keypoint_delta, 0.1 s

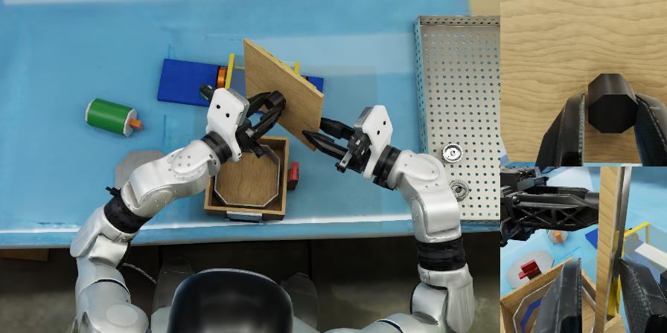R 95 759 243, -85 21 49, 53 24 81, 22. L 36 756 286, 72 20 67, 70 -23 -68, 26. Camera 955, 0 97 24, 100 0 0

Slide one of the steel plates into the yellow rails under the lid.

R522491479497498496502500503 L501500499484503514521491480
